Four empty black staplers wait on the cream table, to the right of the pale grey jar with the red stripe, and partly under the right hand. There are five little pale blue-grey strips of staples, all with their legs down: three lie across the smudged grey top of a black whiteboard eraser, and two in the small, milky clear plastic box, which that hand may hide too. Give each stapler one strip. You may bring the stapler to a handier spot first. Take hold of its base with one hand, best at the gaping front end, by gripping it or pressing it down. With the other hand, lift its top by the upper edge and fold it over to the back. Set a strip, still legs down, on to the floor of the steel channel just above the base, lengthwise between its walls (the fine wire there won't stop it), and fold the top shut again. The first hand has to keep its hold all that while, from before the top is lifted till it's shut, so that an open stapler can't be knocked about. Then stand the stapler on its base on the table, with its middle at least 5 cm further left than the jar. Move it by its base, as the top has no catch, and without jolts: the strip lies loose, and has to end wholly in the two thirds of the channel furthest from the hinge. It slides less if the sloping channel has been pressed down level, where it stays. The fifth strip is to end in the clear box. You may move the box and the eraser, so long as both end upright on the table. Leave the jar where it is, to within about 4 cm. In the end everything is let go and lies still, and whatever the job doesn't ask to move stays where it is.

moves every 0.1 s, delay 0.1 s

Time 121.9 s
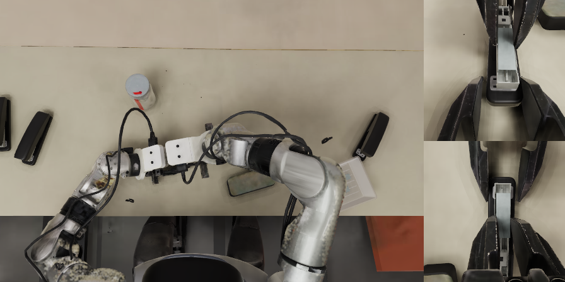C580 R497707274467594494483500599012e540632259 L493713273590542513515499401029e433681227

R502502498
R501502498
R501502498
R501502499
R501501499
R501501499
R501501499
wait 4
R501501499499500500508
R501501499499500500508
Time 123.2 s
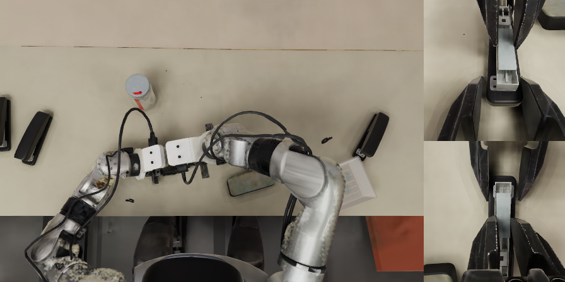C580 R497707274467594494483500598013e540633259 L493713273590542513515499401029e433681227

R501501498499500500505
R501501498
R501501498
R501501498
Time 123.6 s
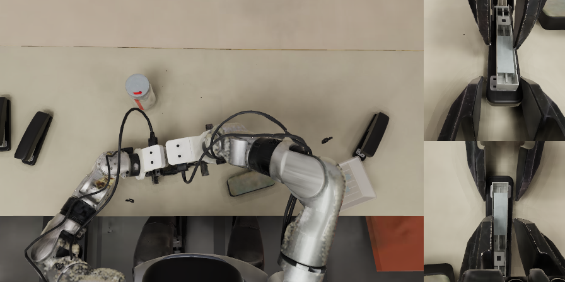C580 R497707275467594495483499599018e540632258 L493713273590542513515499401029e433681227

R501501498
R501501498
R501498498
R501495498
R500487498
R499478501
R497475506
R494477506502501503500
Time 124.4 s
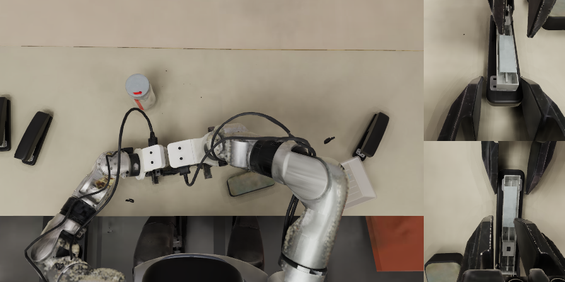C580 R499704273470595491482503598018e540630258 L493713273590542513515499401029e433681227

R493484505502501503500
R493488506503501503500
R494491506503501503500
R494491507504500503500
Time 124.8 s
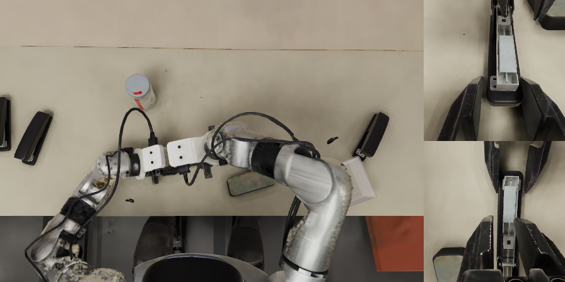C580 R499702272471595490482504598018e540628257 L493713273590542513515499401029e433681227

R494491508504500503500
R494491508504500503500
R494493506503501503500
R496495504
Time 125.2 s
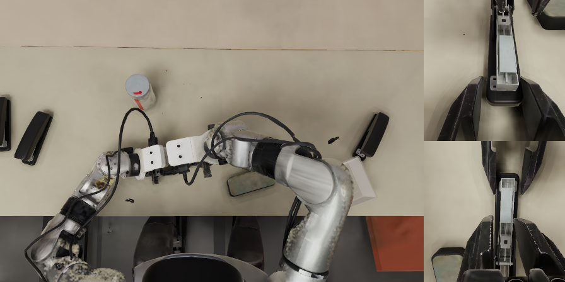C580 R498701273470595492482503598018e541628257 L493713273590542513515499401029e433681227

R498497502
hold
hold
hold
R508500502499500503521
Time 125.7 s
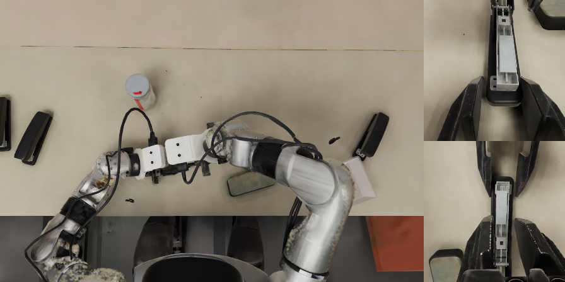C580 R497700274468595493483501598018e542627257 L493713273590542513515499401029e433681227

R515500503499500505521
R528501504498499509511
R536503502497498511500
R537502502497497512500
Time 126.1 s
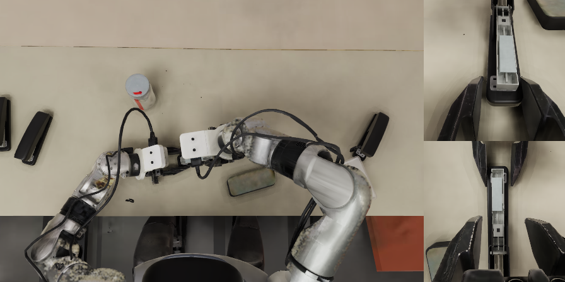C580 R504698276459591493485501599039e548629254 L493713273590542513515499401029e433681227

R536502503497496512500
R536501504497497513500
R538500505498498514500
R538501505498498514500
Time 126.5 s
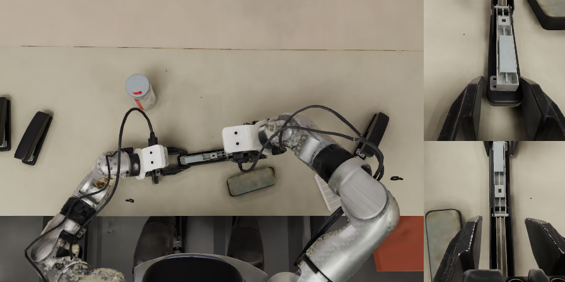C580 R518699278445583490485502599039e560634249 L493713273590542513515499401029e433681227

R537502507499497514500
R534501508499498513500
R529510509500499509500
R523521507501500505500
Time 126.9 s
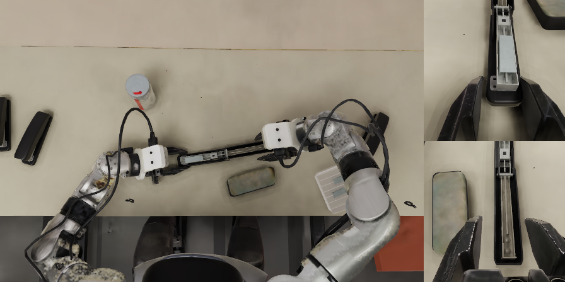C580 R530701279434574486483503598039e564642247 L493713273590542513515499401029e433681227

R514523505
R508517505
R503509502
R502505500
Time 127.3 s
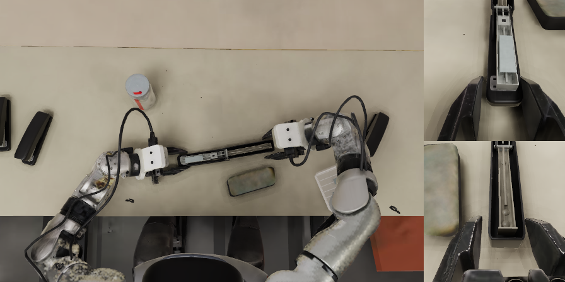C580 R535708280431571487482501598039e562653248 L493713273590542513515499401029e433681227

R502502498
R501503498
R501503497498500500483
R501503497498500500483
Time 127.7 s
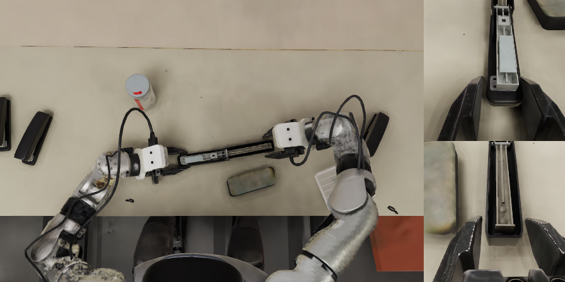C580 R535708281431571487482501598035e561654248 L493713273590542513515499401029e433681227

R500502498499500500490
R500502499
R500502498
R500501498
R500501499499500500506
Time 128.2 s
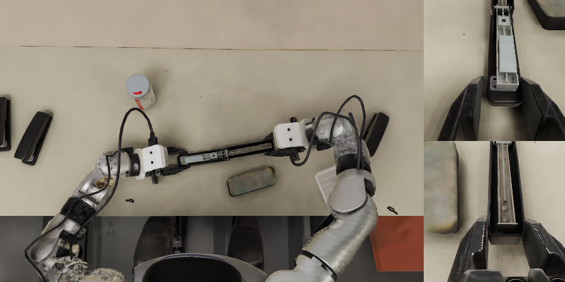C580 R536708281431571487483501598026e561655248 L493713273590542514515499401029e433681227

hold
hold
R500501499
R498496499
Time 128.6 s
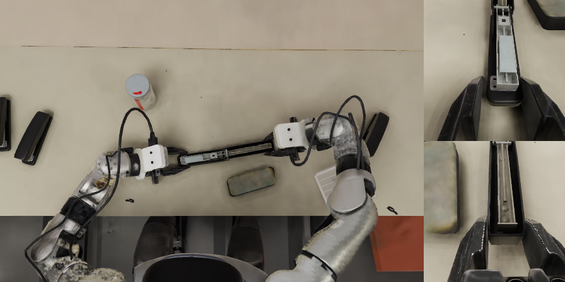C580 R536708281431571487483501598026e562654248 L493713273590542514515499401029e433681227

R497490498
R492479497
R487470497
R478465495
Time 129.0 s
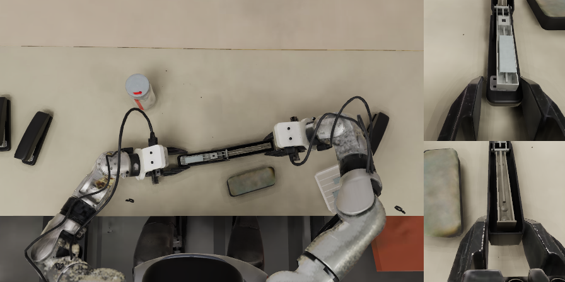C580 R535704280431572488485502599026e563649247 L493713273590542513515499401029e433681227

R472463494
R464466492e505475492
R459471490e502481494
R454478491501497502500
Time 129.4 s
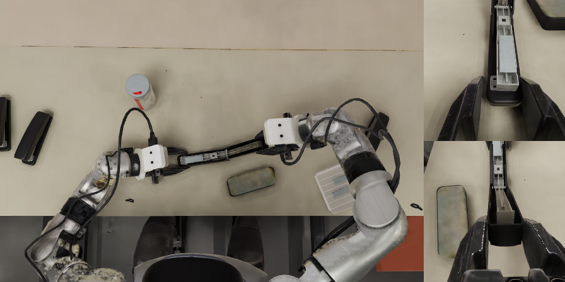C580 R527693279432572488486503599026e565638245 L493713273590542513515499401029e433681227

R451482490501496502500
R465490493
R465496492
R461500492
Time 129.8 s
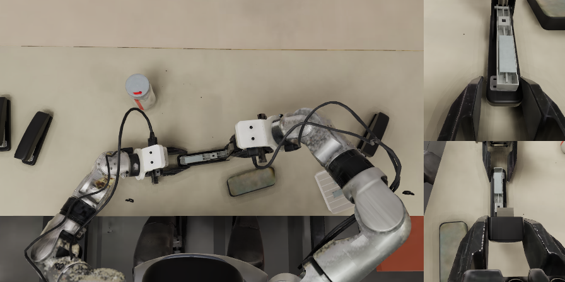C580 R514688277432572488484501599026e564634246 L493713273590542513515499401029e433681227

R467501493
R469507493
R467511493
R472510494
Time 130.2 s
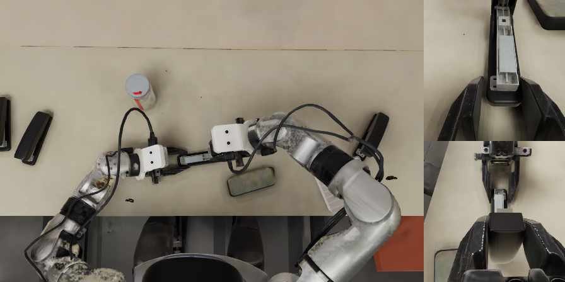C580 R503690275432572487483501599026e560635250 L493713273590542513515499401029e433681227

R476515495e490515509
R474521495e488521510
R481516497
R487515498
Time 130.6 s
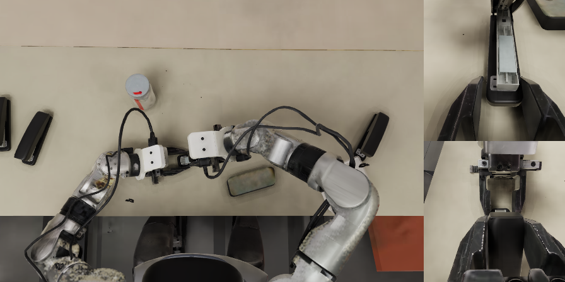C580 R493698273431571487484502599026e555640254 L493713273590542513515499401029e433681227

R487518497
R488520498
R492516499
R496508499
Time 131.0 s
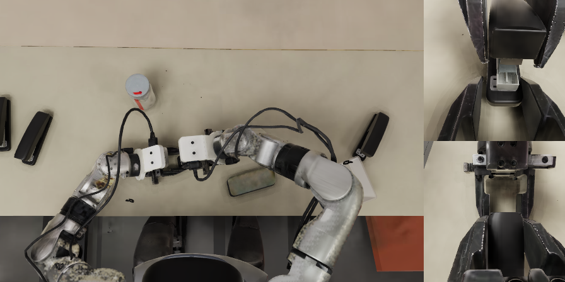C580 R489705273431571487484502599026e552645256 L493713273590542513515499401029e433681227

R497502500
R498500499501499501517
R498499499501499501517
R497497500501499501511
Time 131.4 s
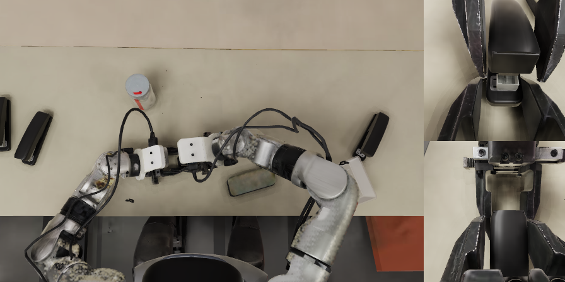C580 R489707272431571487484503599037e551647256 L493713273590542513515499401029e433681227

R497496501
R500490502501499501510
R504485503501500501509
R511474503501500501505
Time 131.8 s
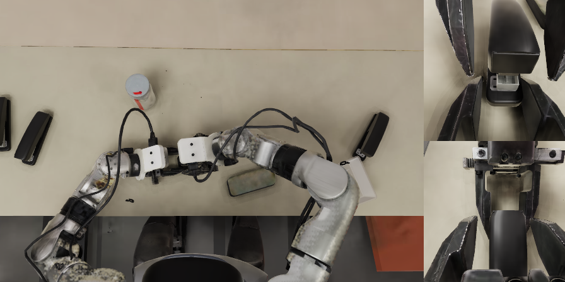C580 R489706272431571487483502599049e552646256 L493713273590542513515499401029e433681227

R516466504
R513469502
R509477500
R504487499
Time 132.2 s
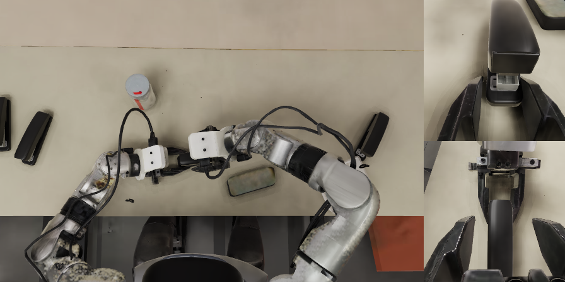C580 R494697274431572488483500599052e556640253 L493713273590542513515499401029e433681227

R501492501
R499496501
R499497502
R499497501
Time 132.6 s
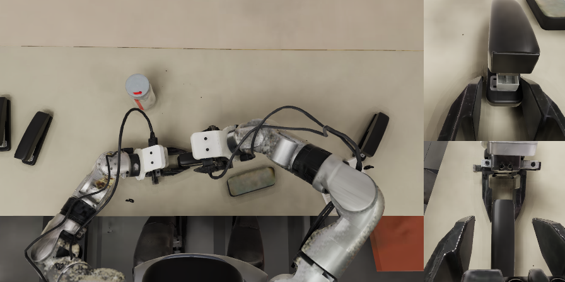C580 R496694273431571487482501598052e557638253 L493713273590542513515499401029e433681227

R499497501
R499497501
R500498501
hold
hold
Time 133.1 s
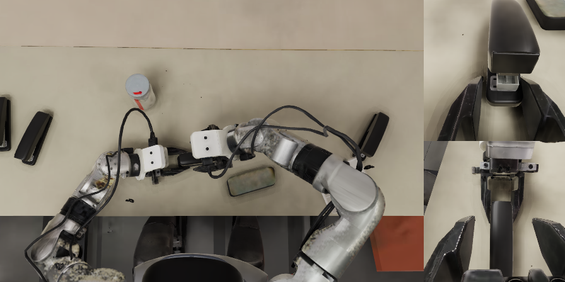C580 R495694274431571487483501599052e557638252 L493713273590542513515499401029e433681227

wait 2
R502498501500498498500 L499494500
R505496501501496495500 L498489500
R519495501502492490500 L489487500500496500490
R531496501503488486500 L481486499500493498490
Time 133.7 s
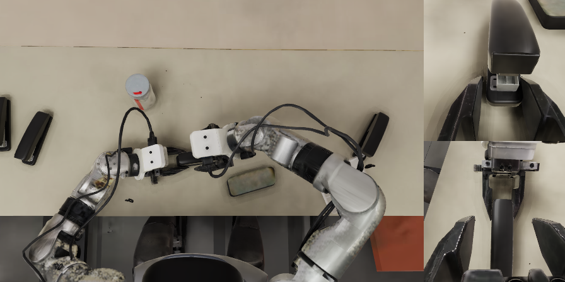C580 R496692273433573485480501598052e557637252 L492712273589544514517498401029e432680226

R542499502504488485500 L474487500502490497490
R544502502504489487500 L471487501503489497490
R544503502504490488500 L469487502504489497490
R543503502504490489500 L468487503505488497490
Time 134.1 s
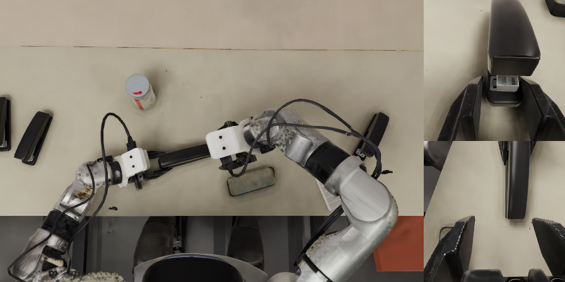C580 R508690274445582481469501595052e559633250 L483712272585546524529495404029e427677220

R544502502505490489500 L467487504505488497490
R545502502505490489500 L465487504505487497490
R529503501503493492500 L478487505505492497490
R530503501503493492500e508505494 L477487505506491497490
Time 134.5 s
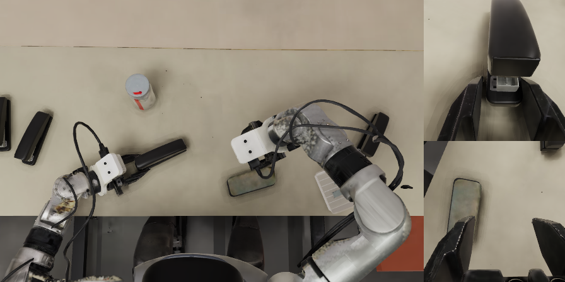C580 R524690275460589481457500590052e563632246 L468713272579547539546495411029e424673212

R535503501504492491500e509506492 L473487504505490497490
R543502503506490490500 L464489503505487498490
R528501503504493493500 L477487506506492498490
R529502502503493493500 L476488505506492498490
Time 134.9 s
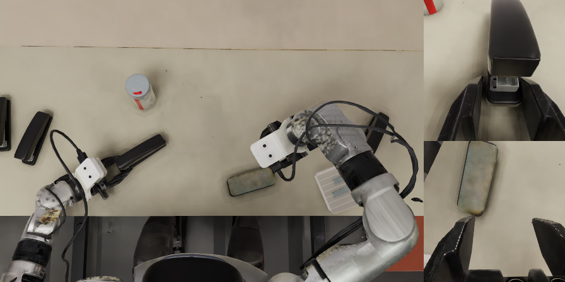C580 R535690275470594482449500586052e566633243 L458712272573547550558496419029e423671207

R535503501504492492500 L471488504505490498490
R544503501505491491500 L462489503504487499490
R531503500503494493500 L475488504505492499490
R531503499503494493500 L475488505506492499490
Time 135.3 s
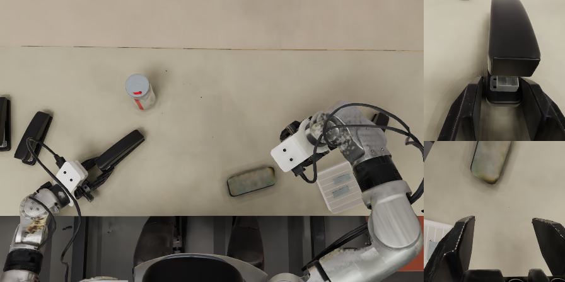C580 R547690276479597485442500581052e568633241 L447712272565547560569496428029e422670204

R536504499504493492500 L471489503505490499490
R545504500505491491500 L462490502504486499490
R531503499503493493500 L475490503505491499490
R531502499504494494500 L476489504506492499490
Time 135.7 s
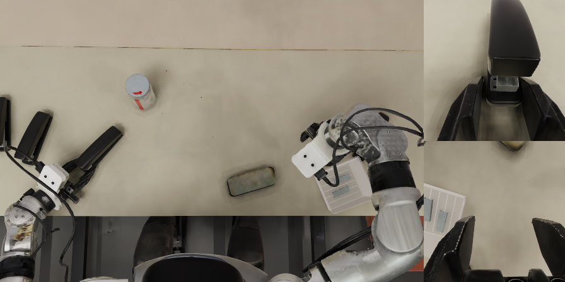C580 R557690276487599489436500577052e569633239 L438712272557547567577496437029e422669202

R536503499505493493500 L473490503505491499490
R545503500506492491500 L465490503505488500490
R532503499504494493500 L477490502504492500490
R532503498504494494500 L483492502504495500490
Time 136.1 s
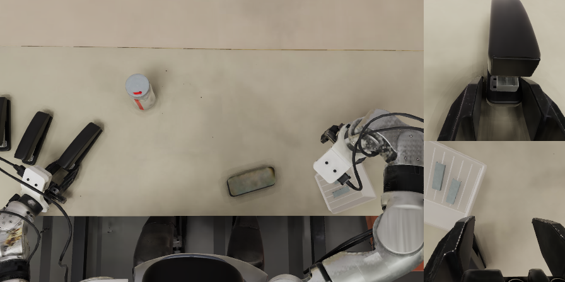C580 R569690277496600496429500570052e570634238 L427712272547546575586497448029e423669201

R536505498505492493500 L485494502504496500490
R545505498506491491500 L482496503504495500490
R545511497507489490500 L488499502505497500490
R545516495508489490500 L493503502504498500490
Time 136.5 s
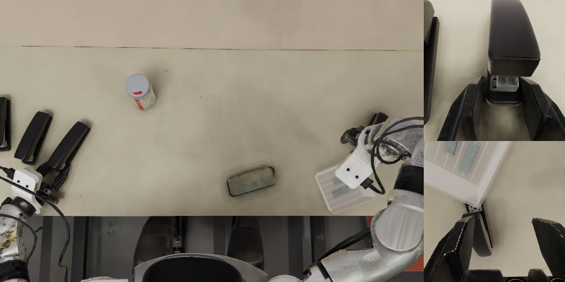C580 R580691279502600507422497563052e570636239 L422713273542546578589497454029e423670202

R534514493504492491500 L497503501503500500490
R523511494503494492500 L499502498
R513513496503496494500 L500502496
R510511495501497496500 L500502496499501501516
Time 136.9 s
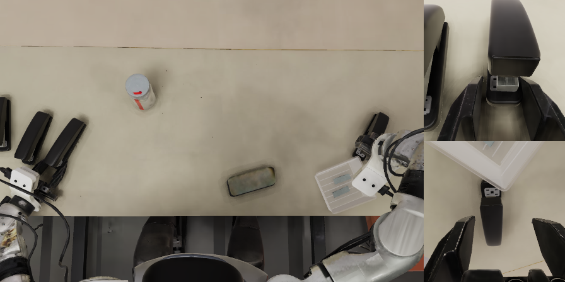C580 R589695278508598516416498554052e571637238 L421713274541542581589498455029e424672203

R505507496 L500502496499501501516
R505504495 L500501496500501501513
R504504495 L500500498
R505504494498501498500 L498493496
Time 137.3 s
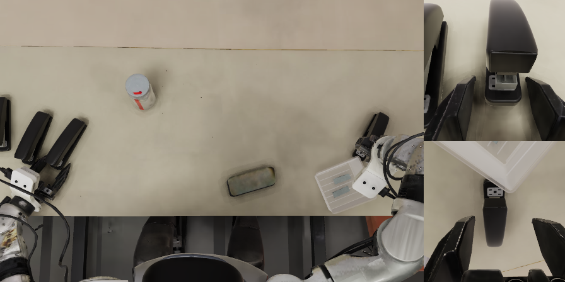C580 R590696278509598518415498552052e572637236 L421713274541542581589499455043e424672203

R505504494498501498500 L497486494
R504504495 L497477492
R504503496 L497471495
R502501497 L497469499504500499500
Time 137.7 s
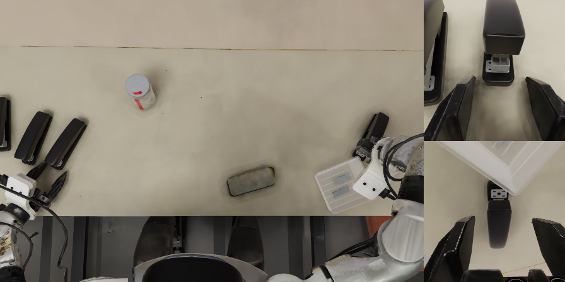C580 R591697277510598517415499552052e572638236 L420711269541547579589498455043e423668199

R501501499 L497473501504499499500
L498476501504499499500
L499482502504500499500
L499484503504500499500
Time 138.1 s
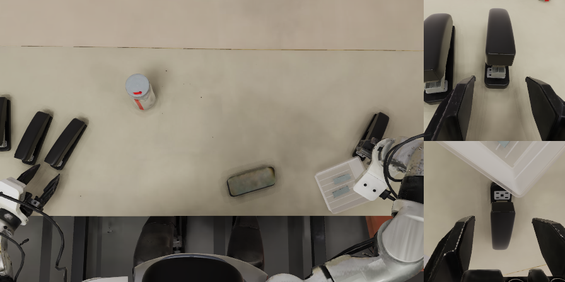C580 R591697277511598517415500553052e572638235 L419705267540546579590498456043e422663196

L499485502503500499500
L499485501
L499484501503500500500
L499485501503500500500
